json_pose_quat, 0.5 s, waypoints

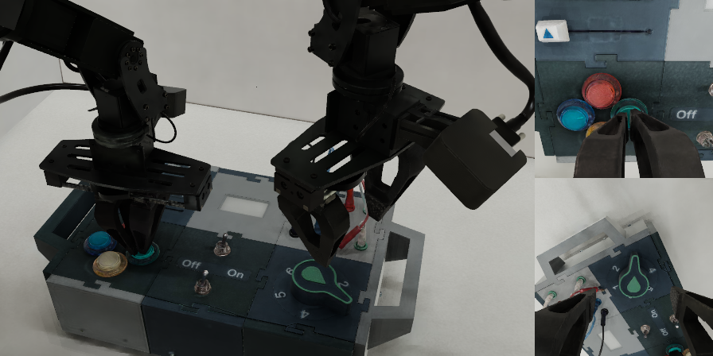R 280 -65 193, 1 0 -100, -81 59 -1, 66. L 318 138 105, 0 1 -100, -11 -99 -1, 0. Camera -117 -55 545, 78 12 -62, 15 -99 0
{"right": {"position": [0.280, -0.065, 0.193], "rotation": [0.007, -0.452, 0.892, -0.002], "gripper": 0.066}, "left": {"position": [0.318, 0.138, 0.105], "rotation": [0.003, -0.998, 0.055, 0.001], "gripper": 0.000}}

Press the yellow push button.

{"right": {"position": [0.280, -0.069, 0.198], "rotation": [0.008, -0.451, 0.893, -0.004], "gripper": 0.067}, "left": {"position": [0.298, 0.165, 0.118], "rotation": [0.001, -0.998, 0.059, -0.002]}}
